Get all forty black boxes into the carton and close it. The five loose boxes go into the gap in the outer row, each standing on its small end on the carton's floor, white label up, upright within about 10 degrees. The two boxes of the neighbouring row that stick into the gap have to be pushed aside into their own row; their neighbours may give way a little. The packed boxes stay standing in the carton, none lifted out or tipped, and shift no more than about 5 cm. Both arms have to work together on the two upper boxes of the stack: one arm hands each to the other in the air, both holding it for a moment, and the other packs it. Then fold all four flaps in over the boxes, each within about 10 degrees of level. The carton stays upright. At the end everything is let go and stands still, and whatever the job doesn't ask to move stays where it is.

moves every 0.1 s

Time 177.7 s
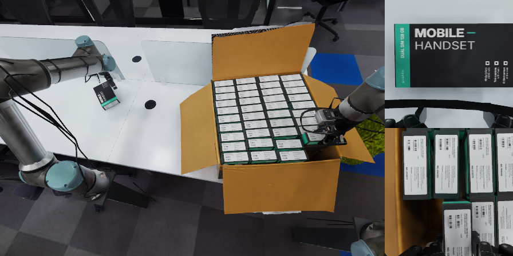C561 R608661323499600500496500600041 L352702447500600500444500583082

R500502500500500499515
R500501500500500499515
R500501501500500500515
R500500500
hold
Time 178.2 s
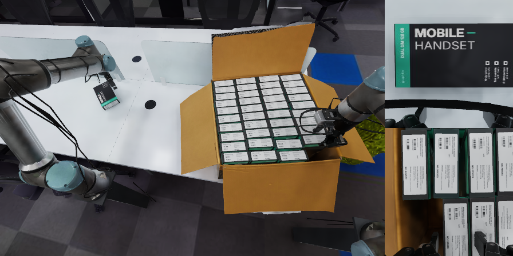C561 R608661323499600500496500600056 L352702447500600500444500583082

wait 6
R495491501501498500500
R490482501501495501500
R474472503503488504500
R460465505504481506500
R448461506506476508500
R441459507506472509500
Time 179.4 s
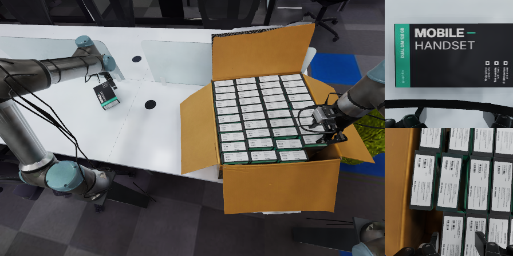C561 R600653324495600503483496598056 L352702447500600500444500583082

R437459507507470510505
R435458507507469510505
R434458507507469511506
R434458507507469511506
R434458507507469511505
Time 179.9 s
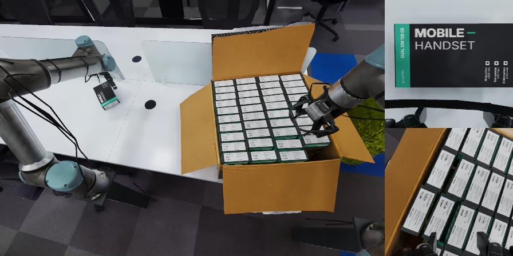C561 R581641326482598506454486588061 L352702447500600500444500583082

R434458507507469510500
R434458507507469510500
R434458507507469510500
R433458507507469510500
R433458506507469511500
